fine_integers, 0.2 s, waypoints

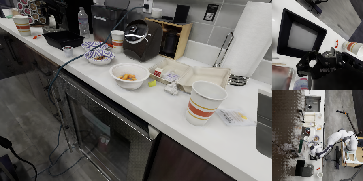R 589 266 98, -13 24 -96, -47 84 28, 58. Camera 207 -687 304, 66 48 -58, 64 -76 10
58865,26551,9815,7776,-29477,-4162,5806

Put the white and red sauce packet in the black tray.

60145,20330,9861,7752,-29342,-3887,5813
